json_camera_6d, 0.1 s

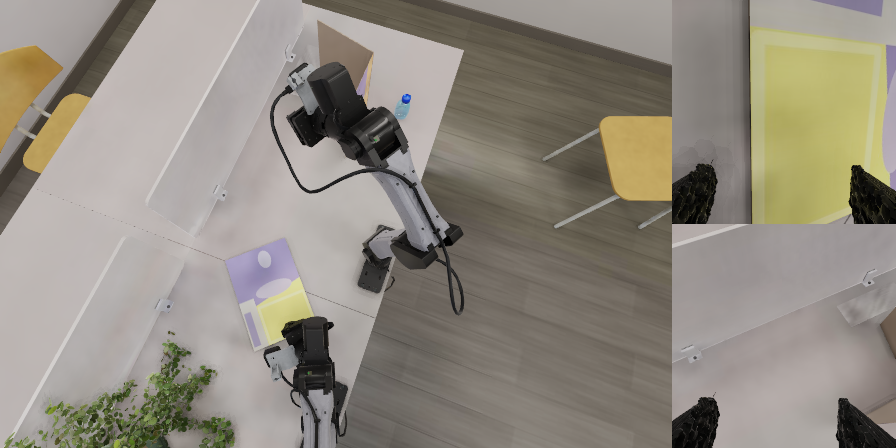R -70 -231 741, -52 -37 77, 74 -64 19, 59. L -115 301 968, -43 -8 90, -33 -91 -24, 67. Camera 1059, 0 -29 -96
{"right": {"position": [-0.070, -0.231, 0.741], "rotation": [-0.419, -0.672, -0.610, 0.745, -0.639, 0.192], "gripper": 0.059}, "left": {"position": [-0.115, 0.301, 0.968], "rotation": [-0.843, 0.397, -0.362, -0.329, -0.914, -0.236], "gripper": 0.067}}

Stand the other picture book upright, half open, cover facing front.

{"right": {"position": [-0.070, -0.231, 0.741], "rotation": [-0.420, -0.672, -0.611, 0.745, -0.639, 0.192], "gripper": 0.058}, "left": {"position": [-0.116, 0.299, 0.961], "rotation": [-0.841, 0.398, -0.367, -0.330, -0.914, -0.236], "gripper": 0.068}}
